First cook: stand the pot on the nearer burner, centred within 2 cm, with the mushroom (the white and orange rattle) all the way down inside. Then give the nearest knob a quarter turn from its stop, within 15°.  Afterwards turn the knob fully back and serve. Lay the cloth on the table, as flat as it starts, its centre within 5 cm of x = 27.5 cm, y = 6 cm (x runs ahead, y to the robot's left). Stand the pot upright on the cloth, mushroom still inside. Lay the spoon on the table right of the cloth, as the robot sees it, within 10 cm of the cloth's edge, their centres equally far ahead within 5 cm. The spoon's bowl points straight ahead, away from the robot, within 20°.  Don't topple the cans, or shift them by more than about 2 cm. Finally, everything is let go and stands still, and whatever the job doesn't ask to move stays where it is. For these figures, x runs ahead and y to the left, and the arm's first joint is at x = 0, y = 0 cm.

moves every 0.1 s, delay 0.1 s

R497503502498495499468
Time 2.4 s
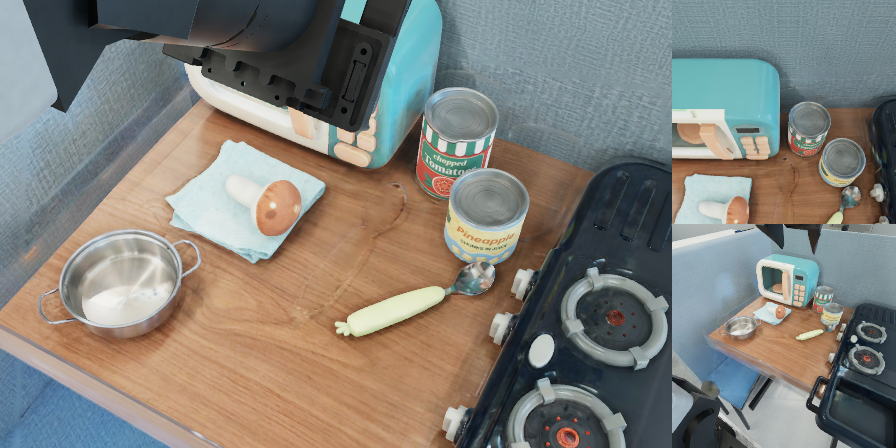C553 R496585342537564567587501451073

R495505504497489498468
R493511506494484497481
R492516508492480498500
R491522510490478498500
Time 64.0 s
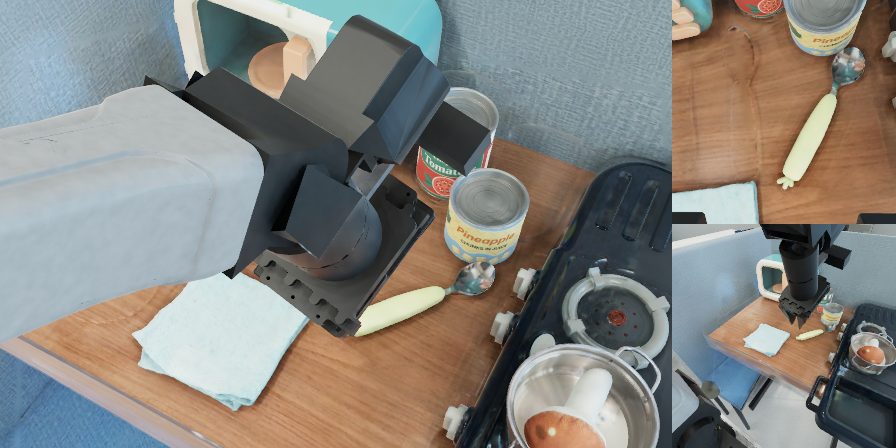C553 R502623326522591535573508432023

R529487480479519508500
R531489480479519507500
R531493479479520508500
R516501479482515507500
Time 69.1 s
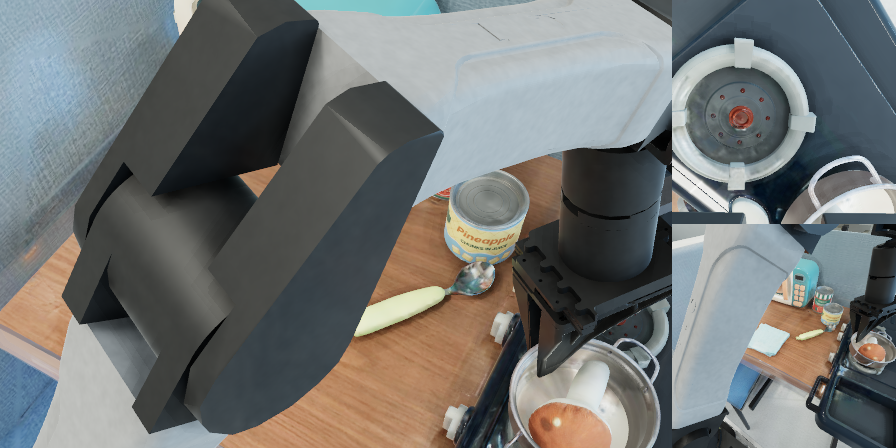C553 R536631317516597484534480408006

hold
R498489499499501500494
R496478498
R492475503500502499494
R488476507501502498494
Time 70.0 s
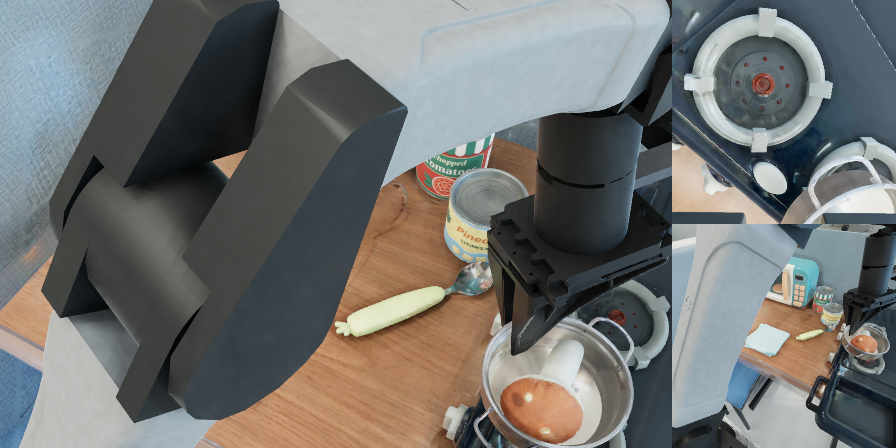C553 R526627321513598482535479409006

R463495516503502496494
R463497516503503495494
R461498516503503495494
R461499519504503495494
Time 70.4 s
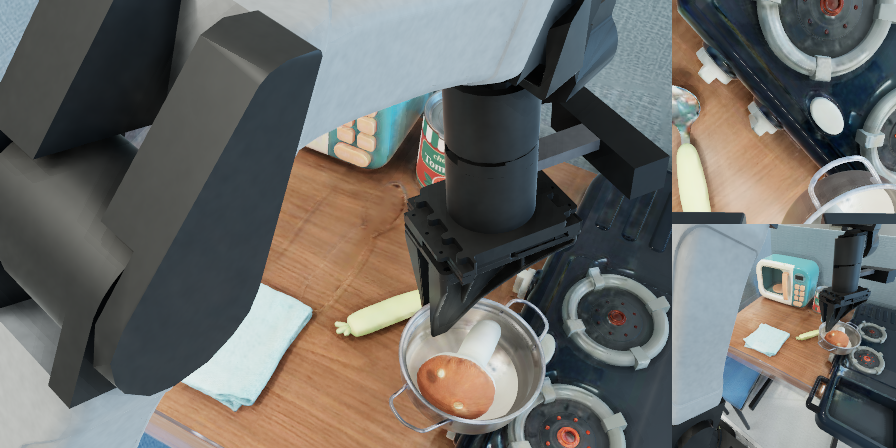C553 R514629325513597481535478409006

R462499519504503495494
R462500518504503496494
R462500518504503496494
R462500517504503496494
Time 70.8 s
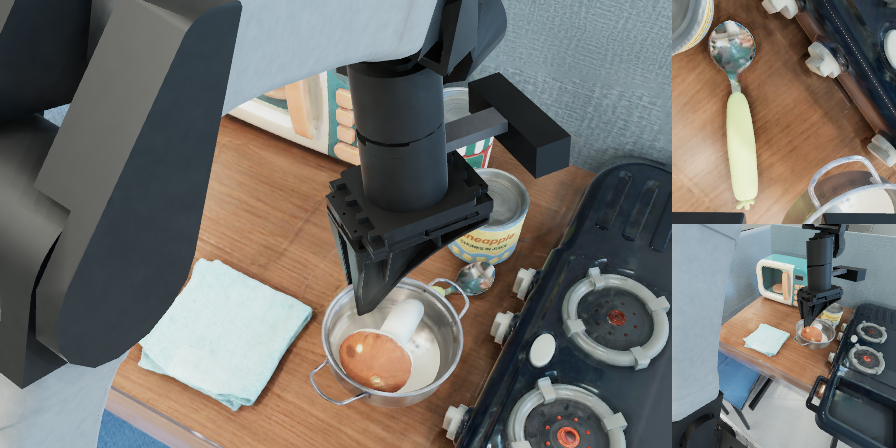C553 R501631331514597481536477409006

R460500517504503496494
R459500517504504497494
R460500517504504497494
R460501517505504497494
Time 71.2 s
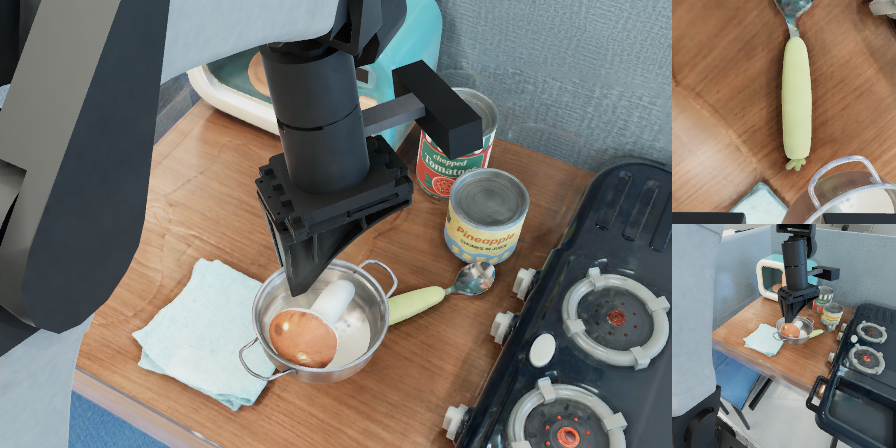C553 R488633336515597481536477410006

R462502517505503498494
R465503515504503498494
R476502512504503498494
R482507509503503498494
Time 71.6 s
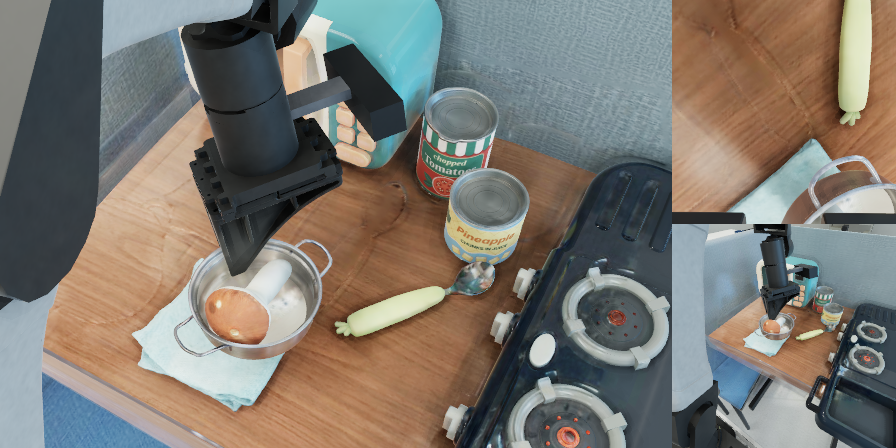C553 R477635342516597484536479409006

R487511506503503499494
R488514505
R489515503
R489513503
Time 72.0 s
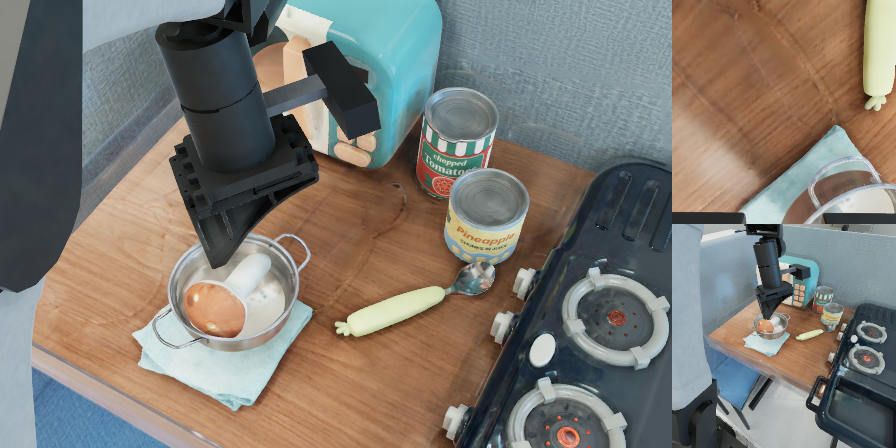C553 R474637343517597485534480408006

R492512500
R494512498499500500494
R496512496
R496513496
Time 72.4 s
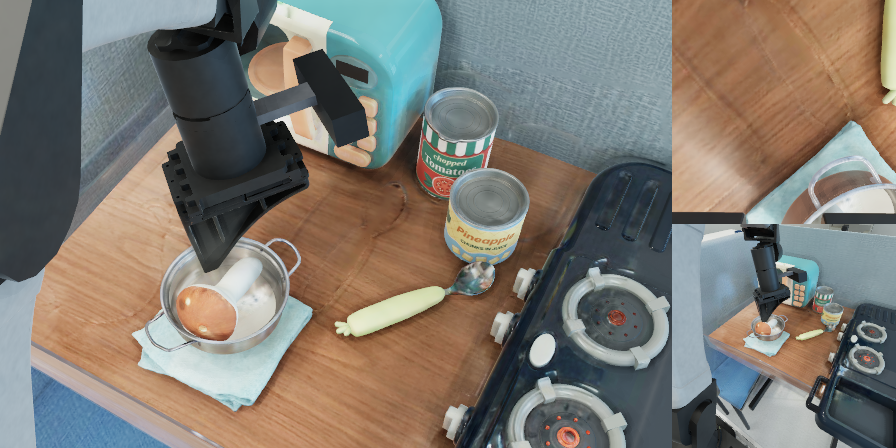C553 R473639344516598485534480408006

R496512495
R496509496
R496507497
R496505498
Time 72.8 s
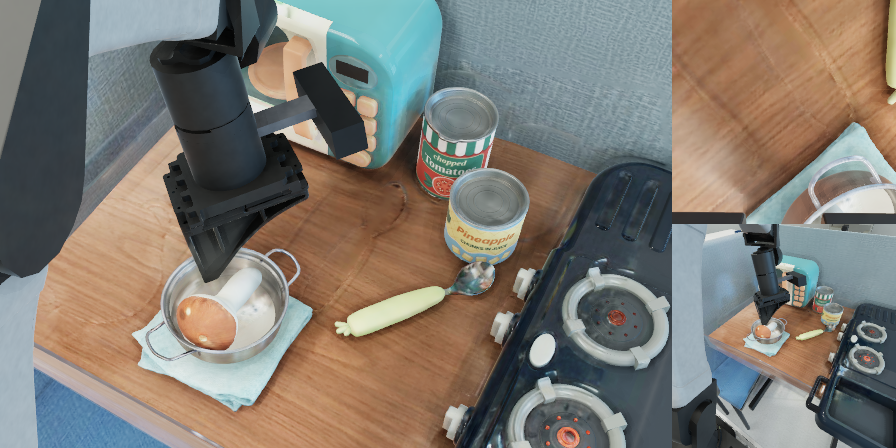C553 R472641343516597485534480408006

R496504498
R496504497
R496504497
R497503497
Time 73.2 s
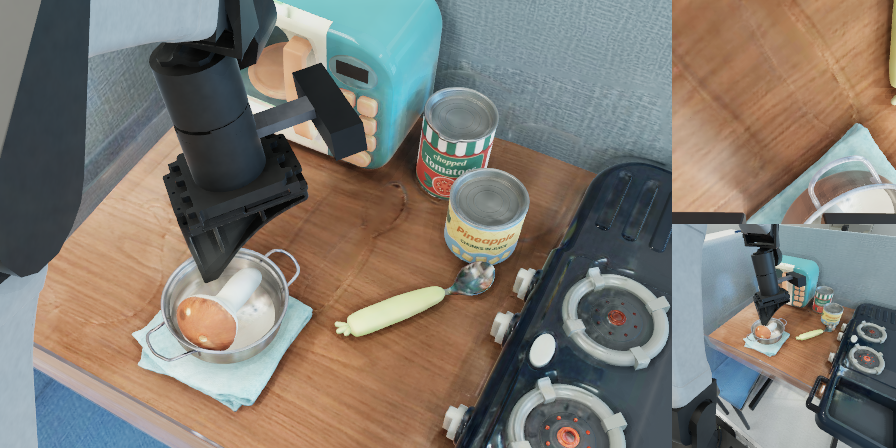C553 R472642343516597484534480408006

R498501499
hold
hold
hold
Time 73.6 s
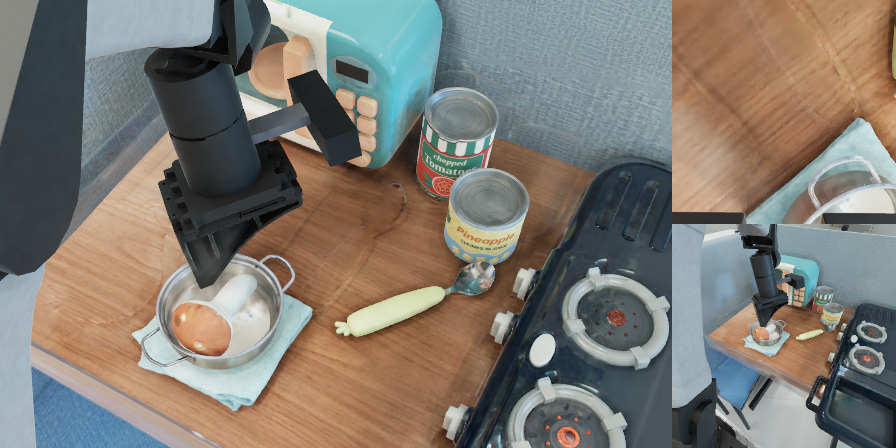C553 R471643343516597484534480408006

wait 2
R501499500500500499518
R501499500500500499518
R501499500500500499517
hold
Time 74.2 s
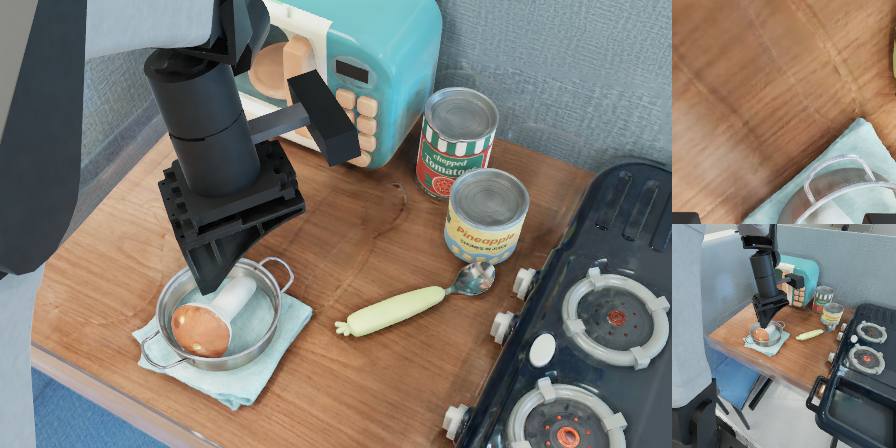C553 R471643343516597484534480408025

hold
hold
R499485498498500500500
R497472496496500501500
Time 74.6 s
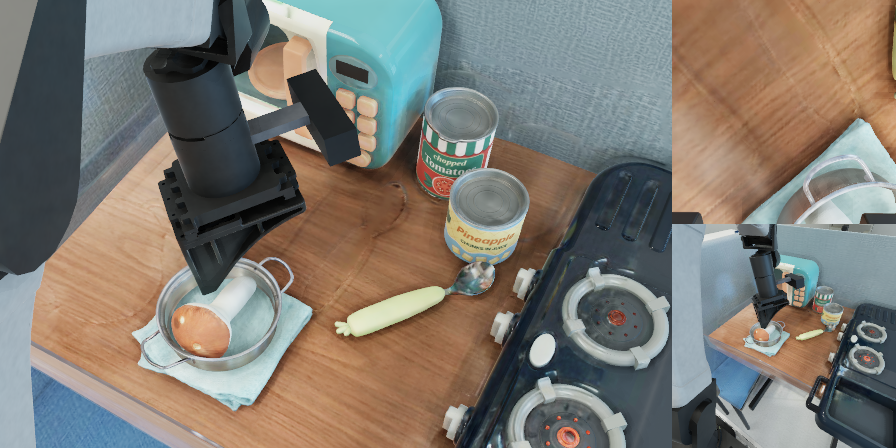C553 R471642342517597483534478408025

R501463506500498499500
R506459517506497498500
R518468512509497496510
R528477504509497495510
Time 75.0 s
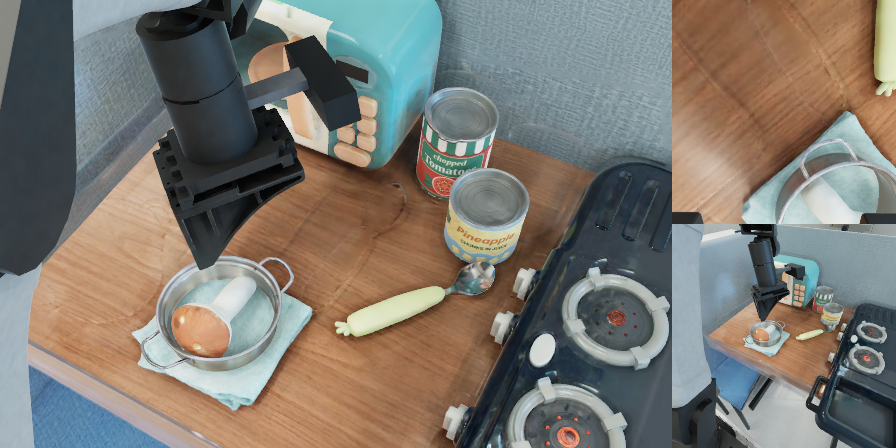C553 R472634346519597486534481408028

R539487496509496494507
R548495492510497493500
R548499494510496492500
R548499497512495491500
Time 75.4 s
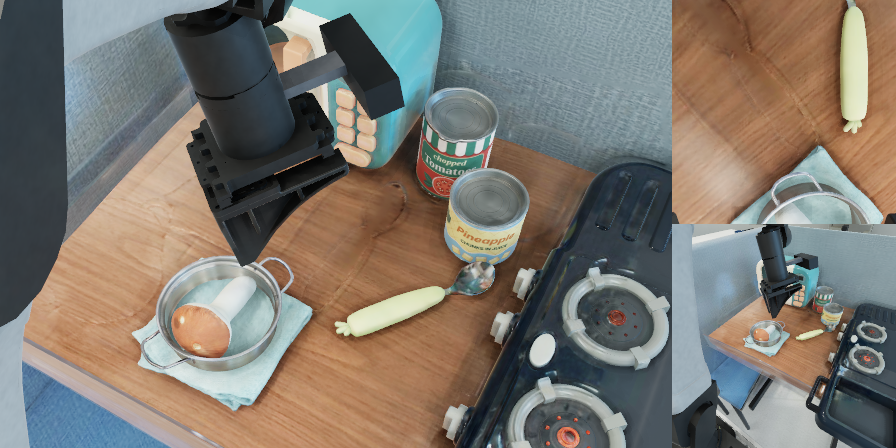C553 R484631341523597492533485407035

R548497502514493490500
R548497502514493490500
R538495505511494492500
R533496506510494493500
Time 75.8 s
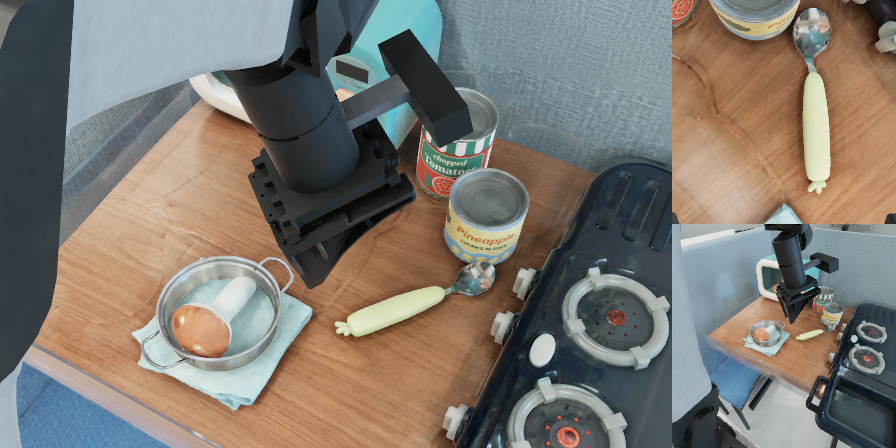C553 R496632339530595503534492406035

R529496506509495494500
R526497502508495494500
R524496502507496495500
R521495503507496496500
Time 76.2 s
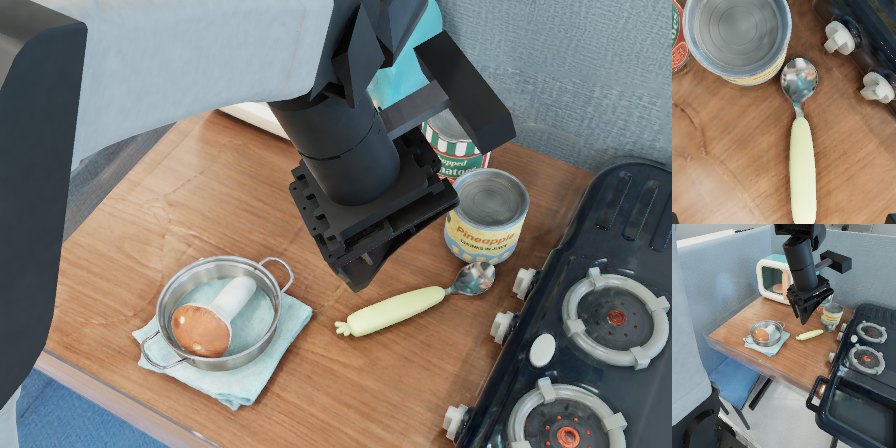C553 R504632338535593509536495407035

R516495505506496497500
R512496503506497497500
R511496501505497498500
R510497500504498499500
